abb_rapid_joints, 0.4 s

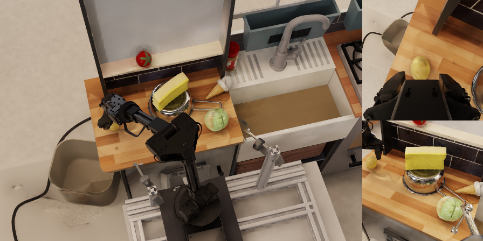R joints 29 9 30 -2 35 7, 288 160 62, 25 10 -96, 41 -91 1, 48. Camera -360 126 1360, 42 -9 -90, -22 -98 0
MoveAbsJ [28.6,8.5,29.7,-2.0,34.9,6.5], vmax, fine, tool0;
g_MoveTo 47.7;

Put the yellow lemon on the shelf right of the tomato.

MoveAbsJ [28.7,9.2,28.1,0.0,36.3,2.7], vmax, fine, tool0;
g_MoveTo 48.5;
